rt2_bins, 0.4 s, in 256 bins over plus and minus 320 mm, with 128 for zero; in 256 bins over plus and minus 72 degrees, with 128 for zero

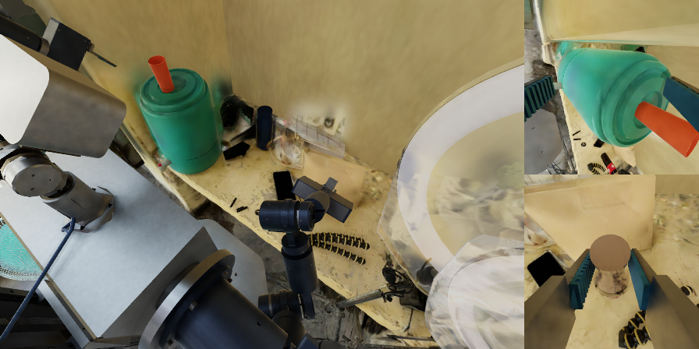R 466 -233 765, 72 3 -69, 3 -100 -1, 30. L 257 507 981, 57 2 -82, 82 0 57, 92. Camera 38 -279 1427, 43 33 -84, 60 -80 0

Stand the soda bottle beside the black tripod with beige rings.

0 128 127 122 128 128 128 254 128 128 128 128 128 128 1
